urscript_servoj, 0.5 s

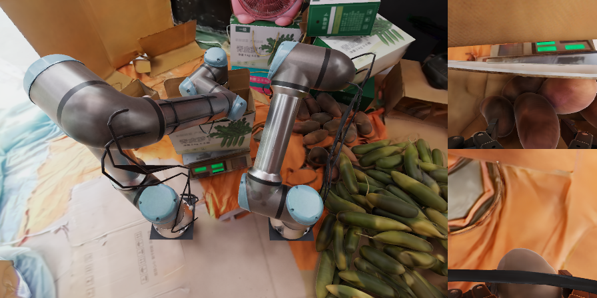R joints 73 -39 86 -128 -82 42, 674 -252 64, -10 18 -98, 86 51 0, 75. L joints 51 -86 122 -129 -92 -49, 433 38 285, 1 -4 -100, -19 98 -4, 79. Camera -198 5 1128, 47 3 -88, 1 -100 -2
servoj([1.2725, -0.6819, 1.5081, -2.2413, -1.4342, 0.7277]) # right
rq_move(37) # right
servoj([0.8968, -1.4974, 2.1367, -2.2449, -1.6000, -0.8588]) # left
rq_move(24) # left

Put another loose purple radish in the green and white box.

servoj([1.2892, -0.9436, 1.6367, -2.1181, -1.4684, 0.5473]) # right
rq_move(152) # right
servoj([1.0251, -1.6830, 2.1280, -2.0945, -1.6581, -0.7330]) # left
